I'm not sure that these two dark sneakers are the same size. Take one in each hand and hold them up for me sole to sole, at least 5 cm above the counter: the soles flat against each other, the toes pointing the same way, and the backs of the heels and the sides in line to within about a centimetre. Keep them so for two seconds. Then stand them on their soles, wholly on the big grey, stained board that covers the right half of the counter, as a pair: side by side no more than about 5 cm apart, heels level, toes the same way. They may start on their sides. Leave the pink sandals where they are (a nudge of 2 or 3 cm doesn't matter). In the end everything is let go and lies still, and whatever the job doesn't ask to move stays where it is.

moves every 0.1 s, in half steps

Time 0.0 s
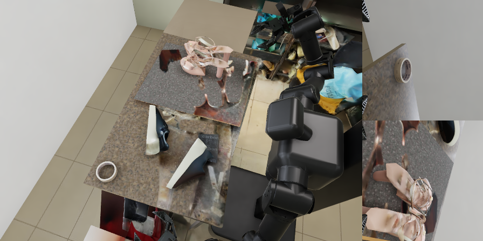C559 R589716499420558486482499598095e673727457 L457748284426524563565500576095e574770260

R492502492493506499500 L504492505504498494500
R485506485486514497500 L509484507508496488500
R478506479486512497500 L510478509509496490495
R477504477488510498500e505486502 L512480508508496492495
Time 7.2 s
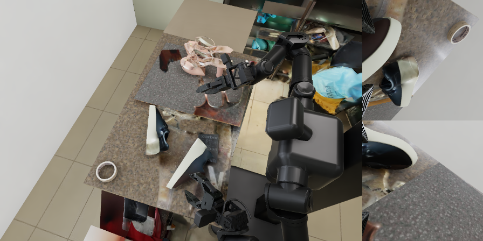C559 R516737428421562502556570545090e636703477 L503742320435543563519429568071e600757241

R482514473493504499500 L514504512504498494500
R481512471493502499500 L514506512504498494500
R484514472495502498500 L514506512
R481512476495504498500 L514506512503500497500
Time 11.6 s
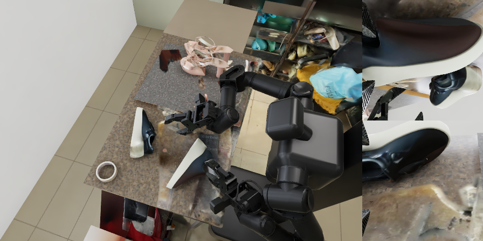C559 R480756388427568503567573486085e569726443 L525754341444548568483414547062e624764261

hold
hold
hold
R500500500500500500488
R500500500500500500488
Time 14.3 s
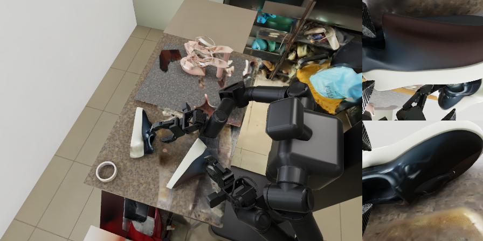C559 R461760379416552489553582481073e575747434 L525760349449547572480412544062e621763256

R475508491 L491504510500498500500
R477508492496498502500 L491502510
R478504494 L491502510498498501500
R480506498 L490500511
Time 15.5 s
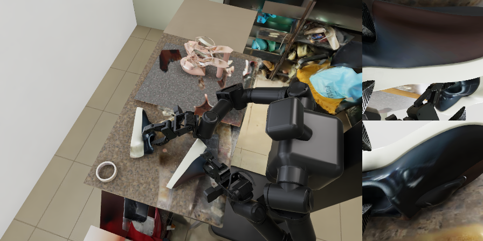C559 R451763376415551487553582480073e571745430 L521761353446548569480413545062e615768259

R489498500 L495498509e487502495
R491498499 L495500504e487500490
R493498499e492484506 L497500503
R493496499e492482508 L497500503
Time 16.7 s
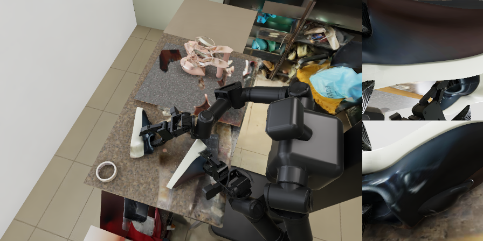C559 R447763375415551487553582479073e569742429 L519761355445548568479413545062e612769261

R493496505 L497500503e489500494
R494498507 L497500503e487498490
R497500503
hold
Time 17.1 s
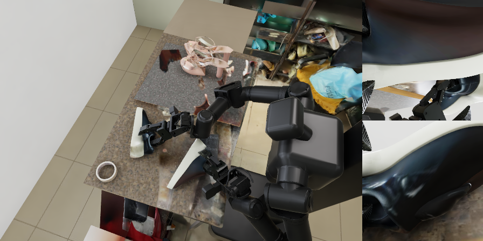C559 R446763376415551487553582479073e568741429 L519762356445548568479413545062e610769260

hold
hold
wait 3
R494496501499500503485 L493498503498496501487
R486492502499500503485 L486494508498494501487
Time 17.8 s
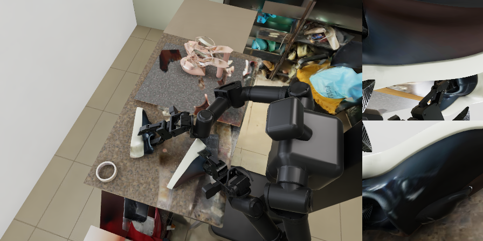C559 R445763376415550487552583480067e568740429 L518762356443549566479414546057e609770261

R479488502500500500474 L483486512500496500478
R477480501500500500481 L482482510501500502484
R475474502499500503488 L482480508501500502489e460508502
R477478503499500503495 L483486505500500500495
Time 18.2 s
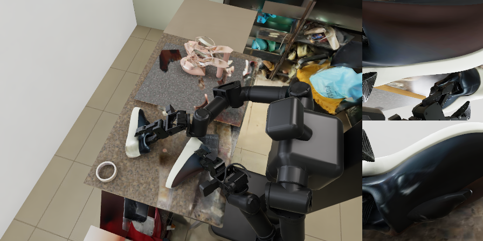C559 R441760376415550486552583480046e566738428 L515759358443549566478414546038e603773264

R478480505501502502480e486474497 L483484507501500502483
R475478507500502500480e483470496 L483484507501500502484
R473472507501500502485 L482482508501500502488
R477476508501500502494 L485486506500500500492
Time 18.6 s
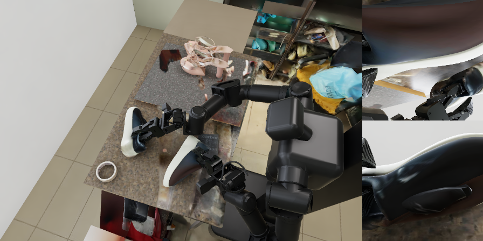C559 R437757376415550486552583480027e563734427 L511756359443549566479414546028e596775266

R478478505501502502473 L483486505502500499472e462502499
R476478504500502500474 L481484506502500499473e460500498
R475476502500500500482 L483486507498500501476
R478478501500500500485 L485488506500500500478
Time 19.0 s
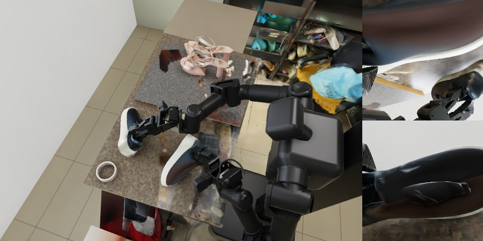C559 R432754377415551487553583480015e561731424 L508754360443550566478414546023e590775266

R488482498499500503486 L491490504501500502478
R495486498499500503486 L496492502501500502478
R498486496 L498488501
R498480496 L498482501
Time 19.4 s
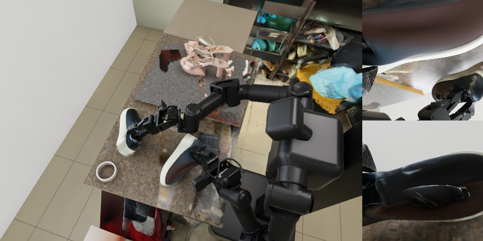C559 R431753378415551488553583479015e560729424 L507753360443550566478414546023e587775267

R498466496 L498466501e468496496
R498452494 L499454503e456496499
R498440494 L499444503
R497432497 L499442503
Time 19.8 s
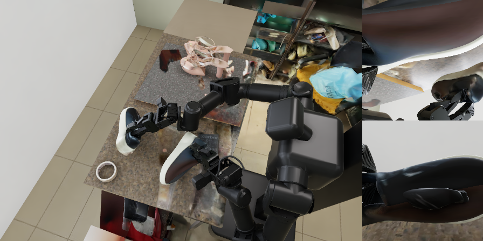C559 R432747377416552487554582479014e559726424 L507747360444551565477415547023e580775268

R497442497 L499450503
R496454500 L499460503e458484488
R497470499 L499476503e470486480
R497478497 L500486500
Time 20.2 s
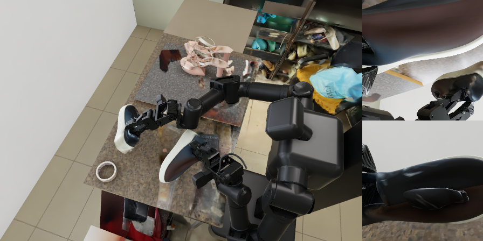C559 R432742378415552487553582479014e559724424 L507742360443550566478414546023e573773268

R497484497 L501490502
R497484499 L500492500
R497484499 L500492500
R497484499 L500492500
R499488498 L497494499
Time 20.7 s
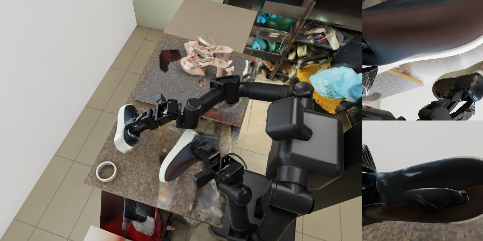C559 R432741377415551487552583479014e558724424 L508741361443549566478414546023e572773268

R499492498 L497496499
hold
hold
hold
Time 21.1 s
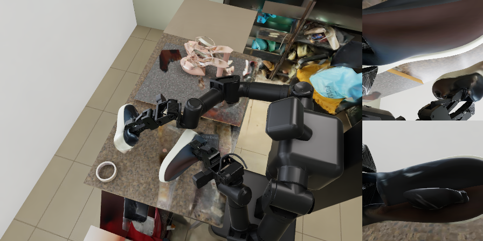C559 R431740377415550487552583479014e559724425 L507740360443549566478414545023e573773267

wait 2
R505498502504494505490 L501498502501508506490
R510496502509490511490 L501496502502514514490
R519502509513486516490 L493500494500518520490
R528508510515482515490 L494502492499524522490e514460422
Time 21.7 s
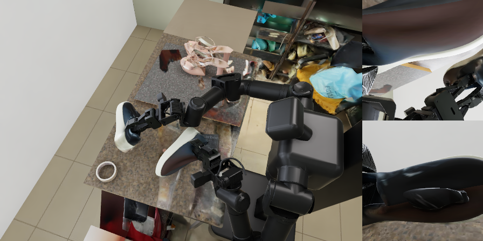C559 R434737377411543483545589490014e561725430 L508738362447540575495411545023e575769259

R520512511510490509490 L491504489497512514490e506472449
R519510514508492508490 L489508490496510511490
R525506507511488510490 L497500497500518515490
R527506512512488512490 L490500491498516516490
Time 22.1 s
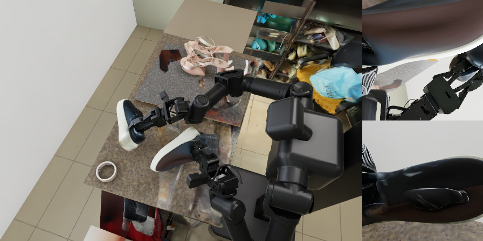C559 R438737378410537478537593500014e566728438 L507738361452535581511411545023e576764250

R528508514511490510490 L490502491497514514490
R532508513511490510490 L491500495500514515490e502490488
R531506511509488511490 L491502493500514515490e501492491
R524510511508492508490 L491502493500510511490
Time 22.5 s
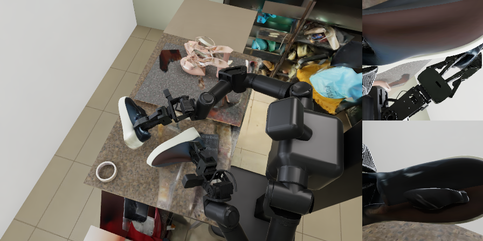C559 R444736379409530473529595509014e572729446 L507737361458529586526413543023e575761247

R523510514507494506490 L491500493499510509490
R528506510508492508490 L494498496500512511490
R529506512508490509490 L489498496501512513490
R530508513508492509490 L489498494501512513490
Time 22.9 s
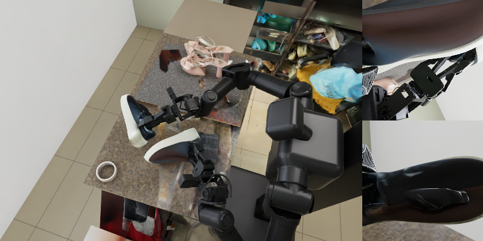C559 R449736380408525469521596516014e577729451 L506737361464525590538416539023e573759245

R530508513509492507490 L491498493500512511490
R531508511509492507490 L491496493500510511490
R528506514508492508490 L491496493500510511490
R530508513508492508490 L492494492501512513490
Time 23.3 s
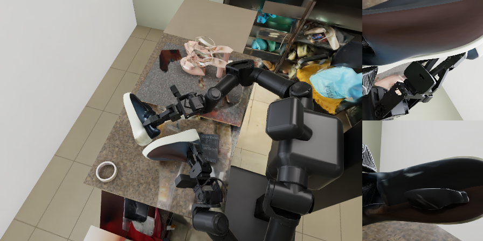C559 R455736382409521464513596523014e582729456 L506736360471522593549420535023e571757244

R523508512505496507490 L491496493499508509490
R523506512504494505490 L492496492501506508490
R528506510507492506490 L496494491502510510490
R529506516508494508490 L495494489502510510490
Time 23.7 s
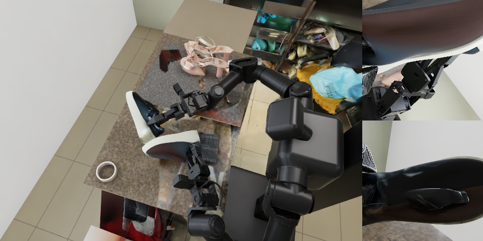C559 R460735383410518460506596528014e587728460 L506736359476520595557424530023e569756244

R528508514508494508490 L492494486500510511490
R525508513507494506490 L493494488501510508490
R525506513506494504490 L492492486502508510490
R528506514505494507490 L494492485502508510490
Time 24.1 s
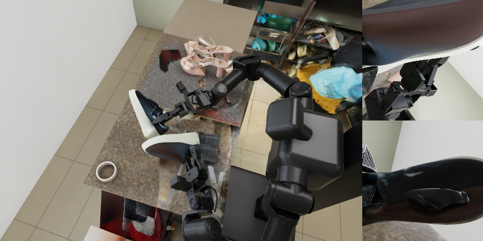C559 R465735384411515456499594533014e592727464 L506736356483519597565428525023e566755244

R530506513506494508490 L495492483502510510490
R529510516507494506490 L493492483502510510490
R528508514507494506490 L493492483502508510490
R526504515507494506490 L492490486502508510490
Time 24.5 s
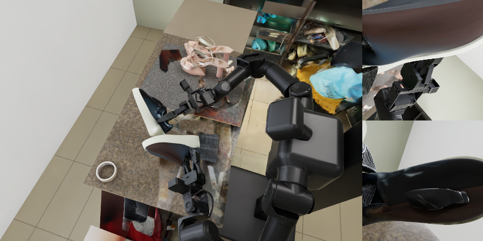C559 R471735386413512452492592538014e598726467 L506736353490517598572434520023e564754245

R530506513507494506490 L490490487502510510490
R528506514505494507490 L490488487502510510490
R528506514505494507490 L490488487502508510490e491486493
R528508514507494506490 L492490486502508510490e493482488
